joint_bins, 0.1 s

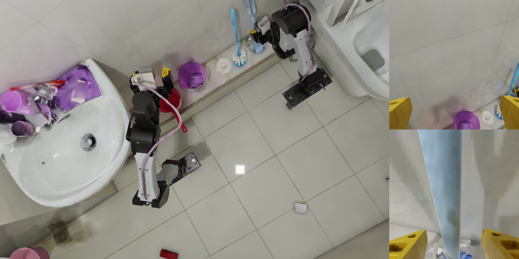R joints -4 135 26 80 -13 -7, 389 -340 196, 86 17 -47, 19 -98 -1, 48. L joints -39 73 103 -52 -10 -4, 285 158 721, 83 -44 -35, -47 -88 0, 77. Camera -105 62 1665, 16 8 -98, -53 -83 -16

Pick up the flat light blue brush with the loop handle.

128 131 131 128 128 128 130 128 128 128 128 128 128 208
